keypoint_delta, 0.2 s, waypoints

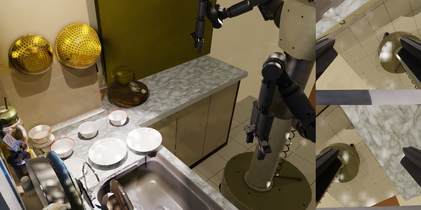R 255 630 1546, -2 100 -1, -12 0 99, 78. L 373 694 703, 6 100 -1, -15 1 99, 78. Base. Head 0 41. Camera 963, 0 56 83, 100 0 0

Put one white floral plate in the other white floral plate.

R500501500501499500500499499 B502500499
